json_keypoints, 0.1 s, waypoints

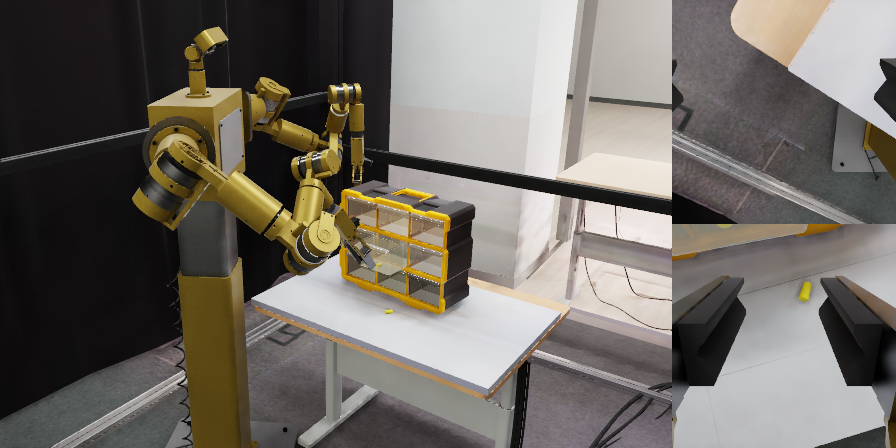R 417 -45 177, 42 39 -82, 67 -74 -1, 40. L 359 482 197, 4 -2 -100, 3 -100 2, 91. Camera 518 -1773 921, -10 93 -34, 99 11 0
{"right": {"points": [366.8, -91.5, 275.7, 396.8, -23.0, 177.2, 437.0, -67.2, 176.8]}, "left": {"points": [354.5, 484.8, 317.1, 360.5, 427.0, 198.4, 357.4, 537.9, 196.0]}}

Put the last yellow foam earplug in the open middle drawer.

{"right": {"points": [371.2, -109.1, 187.0, 412.3, -37.2, 95.1, 448.7, -85.1, 93.6]}, "left": {"points": [354.4, 485.1, 316.9, 360.2, 427.2, 198.2, 357.4, 538.1, 195.9]}}
